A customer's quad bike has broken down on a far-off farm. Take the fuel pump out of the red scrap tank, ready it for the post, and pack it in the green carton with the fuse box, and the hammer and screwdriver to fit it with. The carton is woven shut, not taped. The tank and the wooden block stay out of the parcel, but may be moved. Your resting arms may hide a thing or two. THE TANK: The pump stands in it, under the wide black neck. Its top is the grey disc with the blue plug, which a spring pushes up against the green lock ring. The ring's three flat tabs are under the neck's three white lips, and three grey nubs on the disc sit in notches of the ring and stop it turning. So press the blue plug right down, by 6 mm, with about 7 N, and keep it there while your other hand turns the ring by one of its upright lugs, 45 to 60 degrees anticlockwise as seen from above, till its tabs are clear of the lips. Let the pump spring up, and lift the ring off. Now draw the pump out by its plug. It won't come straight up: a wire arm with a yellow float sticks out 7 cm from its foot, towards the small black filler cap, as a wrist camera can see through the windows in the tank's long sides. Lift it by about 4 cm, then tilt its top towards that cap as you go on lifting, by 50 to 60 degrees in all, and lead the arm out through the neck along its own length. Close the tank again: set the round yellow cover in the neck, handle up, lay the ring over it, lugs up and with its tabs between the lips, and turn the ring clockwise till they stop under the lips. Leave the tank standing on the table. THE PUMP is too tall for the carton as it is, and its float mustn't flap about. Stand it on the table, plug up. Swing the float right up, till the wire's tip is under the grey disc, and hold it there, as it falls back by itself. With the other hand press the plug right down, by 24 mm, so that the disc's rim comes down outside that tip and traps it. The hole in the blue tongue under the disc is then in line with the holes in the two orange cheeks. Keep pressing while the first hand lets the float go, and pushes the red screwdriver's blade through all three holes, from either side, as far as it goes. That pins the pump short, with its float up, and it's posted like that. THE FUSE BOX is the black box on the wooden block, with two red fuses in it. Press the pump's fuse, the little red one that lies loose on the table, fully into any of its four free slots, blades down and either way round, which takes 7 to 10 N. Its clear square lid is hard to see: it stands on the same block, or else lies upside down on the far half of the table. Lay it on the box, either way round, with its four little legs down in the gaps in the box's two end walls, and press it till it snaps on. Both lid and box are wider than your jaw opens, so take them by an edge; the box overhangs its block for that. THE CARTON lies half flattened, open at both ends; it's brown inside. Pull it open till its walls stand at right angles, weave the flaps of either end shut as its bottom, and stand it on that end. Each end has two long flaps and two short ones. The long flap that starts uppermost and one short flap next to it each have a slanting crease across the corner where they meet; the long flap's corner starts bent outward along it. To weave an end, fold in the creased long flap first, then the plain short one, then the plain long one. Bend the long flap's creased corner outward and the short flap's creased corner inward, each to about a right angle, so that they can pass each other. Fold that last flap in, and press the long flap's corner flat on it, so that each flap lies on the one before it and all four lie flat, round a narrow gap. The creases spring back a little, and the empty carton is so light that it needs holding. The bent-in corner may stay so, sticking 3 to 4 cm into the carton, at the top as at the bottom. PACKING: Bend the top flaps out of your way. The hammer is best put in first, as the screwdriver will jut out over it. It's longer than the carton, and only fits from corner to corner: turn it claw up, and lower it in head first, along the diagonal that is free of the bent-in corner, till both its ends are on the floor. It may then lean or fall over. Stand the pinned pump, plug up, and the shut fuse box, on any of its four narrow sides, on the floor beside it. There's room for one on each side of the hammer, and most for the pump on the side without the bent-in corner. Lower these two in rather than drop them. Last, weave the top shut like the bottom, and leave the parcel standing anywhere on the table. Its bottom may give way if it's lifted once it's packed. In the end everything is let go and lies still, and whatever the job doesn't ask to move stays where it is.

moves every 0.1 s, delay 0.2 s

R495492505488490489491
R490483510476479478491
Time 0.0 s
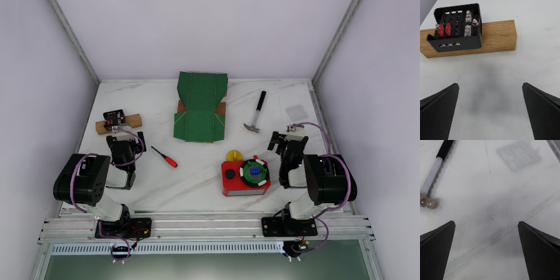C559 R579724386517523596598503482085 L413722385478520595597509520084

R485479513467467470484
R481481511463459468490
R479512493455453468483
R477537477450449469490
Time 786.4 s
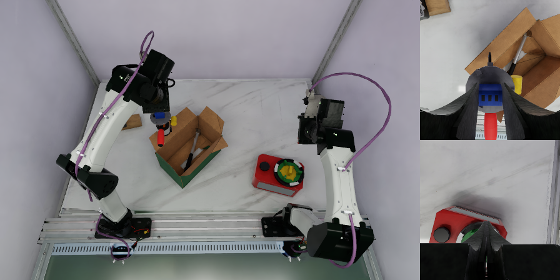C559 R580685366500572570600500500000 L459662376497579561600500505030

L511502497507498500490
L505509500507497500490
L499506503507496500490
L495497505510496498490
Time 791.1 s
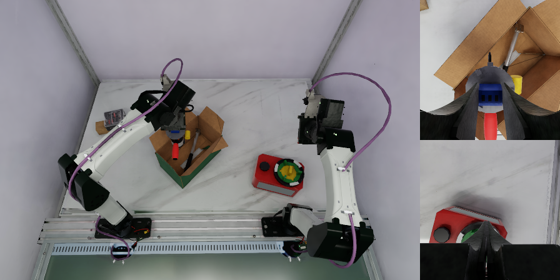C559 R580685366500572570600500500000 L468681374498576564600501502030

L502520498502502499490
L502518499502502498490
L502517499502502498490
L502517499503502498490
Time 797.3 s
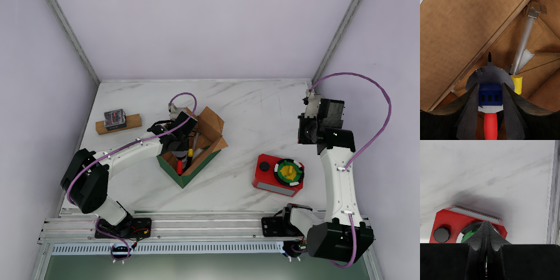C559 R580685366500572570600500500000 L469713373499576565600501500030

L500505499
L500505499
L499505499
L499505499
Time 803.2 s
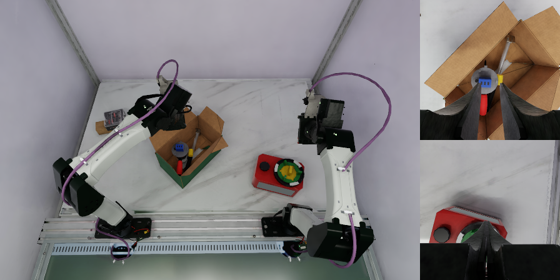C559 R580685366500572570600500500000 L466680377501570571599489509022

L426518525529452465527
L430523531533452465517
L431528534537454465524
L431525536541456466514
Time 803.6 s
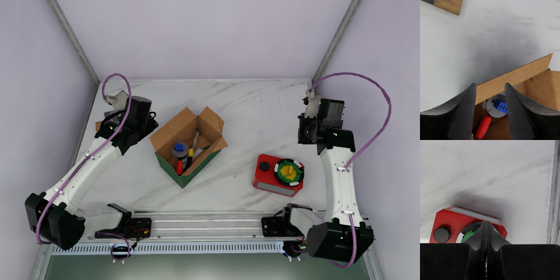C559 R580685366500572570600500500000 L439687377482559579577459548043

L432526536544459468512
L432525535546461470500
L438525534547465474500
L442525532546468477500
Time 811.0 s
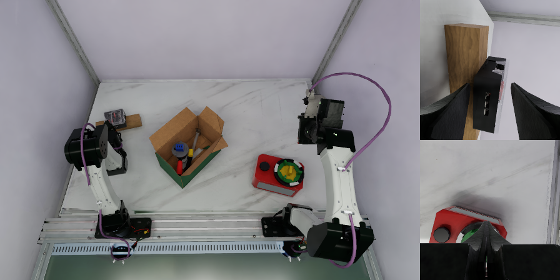C559 R580685366500572570600500500000 L385727402435520574488402516046

L501503499499500500461
L501503499499500500461
L500503499
L500503499
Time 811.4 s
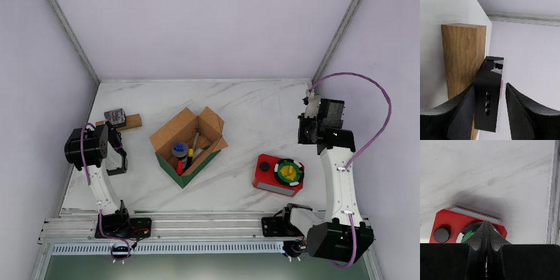C559 R580685366500572570600500500000 L385726402435519574488402515039

L500503499
L500503498
L501502499
L501503498
L500503498
L500502499
L500502499
L501503498
L501502499
L500502499
L501503498
L500503498
L500503499
L501503499
L501503498
L500503498
L500502499
L500502499
L501503498
L501503498
L501503498
L500503498
L500503498
L501496499
L501490498
L500483498
L500476499
L501465499
L500456500
L500447500503500500463
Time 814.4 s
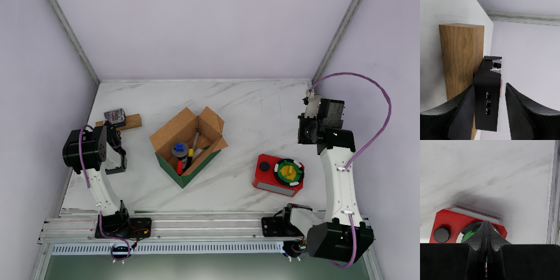C559 R580685366500572570600500500000 L385725401436522573488403519037

L500440502505500500464
L499450504506500500464
L499463504506500500490
L499479503505500500490
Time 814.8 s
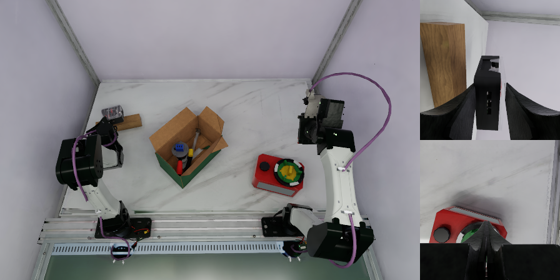C559 R580685366500572570600500500000 L385714401436524573488403522036

L500484502505499500490
L499479503507499500490
L499476504509499500490
L499475504509499501490
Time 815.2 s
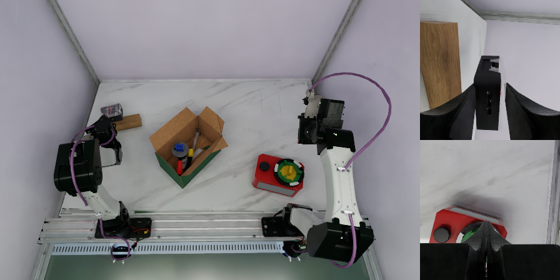C559 R580685366500572570600500500000 L386713400436526572488404524036

L499474505510499501490
L499473505510499501490
L498473505510499501490
L499473505510499501490
L499473505510499501490
L498473505510499501490
L499473505510499501490
L499473505510499501490
L499473505510499501490
L498473505510499501490
L498473505510499501490
L499474505510499501490
L499474505510499501490
L499474505510499501490
L499474505510499501490
L499474505510499501490
L499475504510499501490
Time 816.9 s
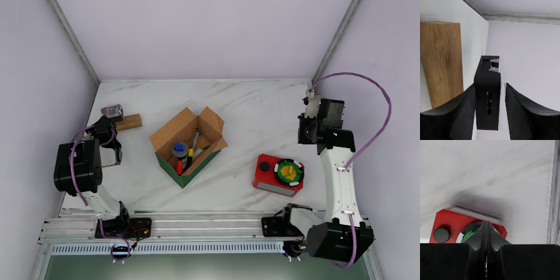C559 R580685366500572570600500500000 L386714400436527572488404525036

L498478504508499500490
L498484503506499500490
L498491501504499500490
L499495500
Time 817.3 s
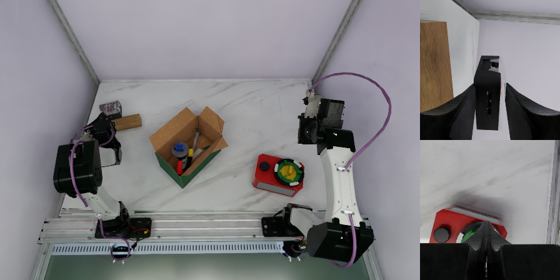C559 R580685366500572570600500500000 L385709401436522573489403520036

L499496500
L499497500
L499498500
hold
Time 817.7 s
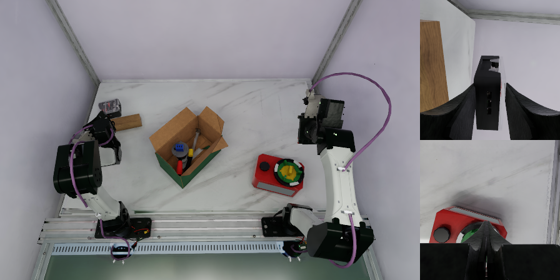C559 R580685366500572570600500500000 L385708402436520574489402518036

L512478496497504502490
L524457493492508504490
L536442490488513508490
L544439490484516510490
L550461487476519513490
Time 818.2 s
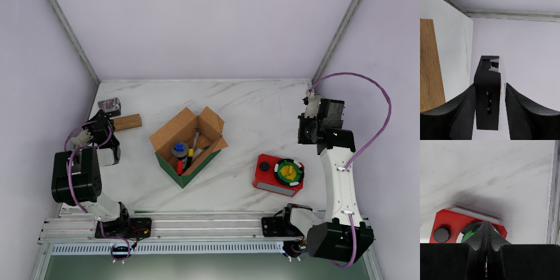C559 R580685366500572570600500500000 L386704400436521574490402519036

L553487484466520514490
L557500482462522517490
L559500480463523519490
L561496477465525522490
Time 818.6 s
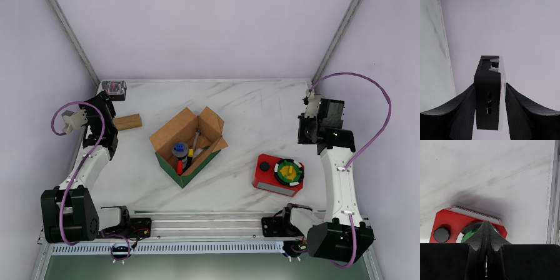C559 R580685366500572570600500500000 L402672399448516584508403523036

L561494475467526524490
L561495474468527526490
L560497473469527528490
L561505474470528531490
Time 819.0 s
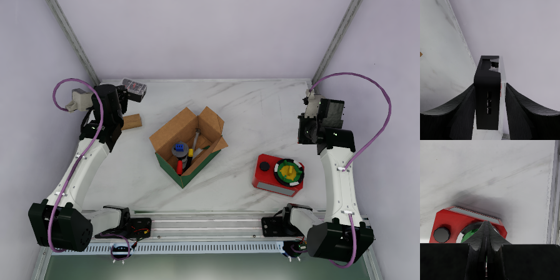C559 R580685366500572570600500500000 L422660395466527590533414538036

L560512475470528534490
L560519474471529537490
L558519474474530538490
L557521473477530539490
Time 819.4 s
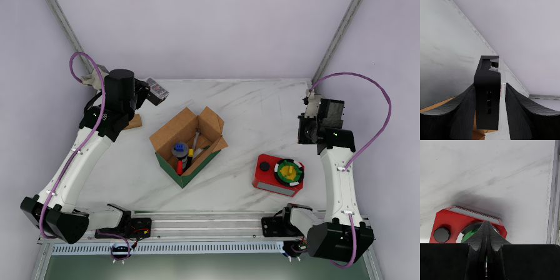C559 R580685366500572570600500500000 L445650389487536592563431536036

L556524473480531540490
L554530474482531541490
L552534475484531541490
L544543478487528539490
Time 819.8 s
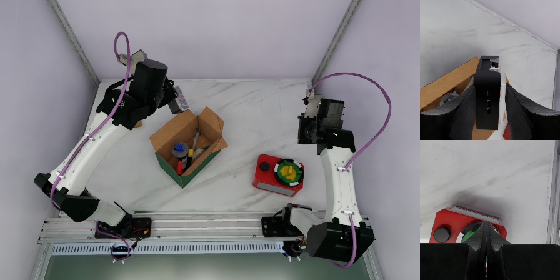C559 R580685366500572570600500500000 L468648383506547588589457517036

L537549481489526536490
L523552486491519530490
L513550491491514524490
L505552496490509519490
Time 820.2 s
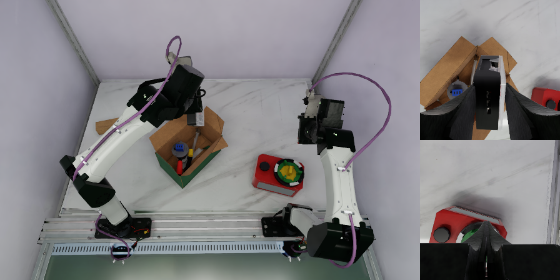C559 R580685366500572570600500500000 L487655377517557581598484491036

L501557499489506516490
L502560500488504513490
L502559500487503511490
L502546499489503508490
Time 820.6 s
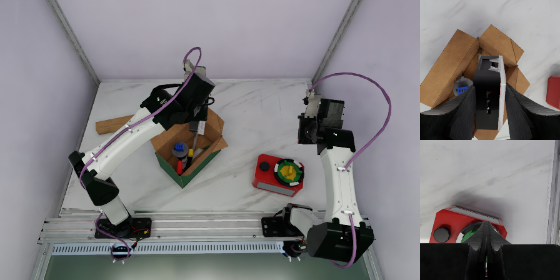C559 R580685366500572570600500500000 L489664376516562577598496483036

L499535499492502507490
L496527499493501506490
L495524498494501507490
L494523498494501507490
